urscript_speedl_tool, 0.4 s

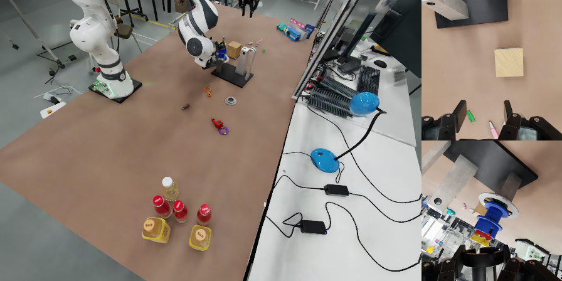R 70 542 1030, 32 44 84, -88 46 10, 54. L 276 478 1362, 12 99 -2, -79 10 61, 54. Camera 767, 5 83 56, 100 -6 0

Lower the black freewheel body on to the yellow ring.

speedl(in_tool([-0.066, -0.040, 0.056, -0.11, -0.18, 0.39]), a=5) # right
rq_move(214) # right
speedl(in_tool([0.000, 0.000, 0.000, 0.00, 0.00, 0.00]), a=5) # left
rq_move(101) # left
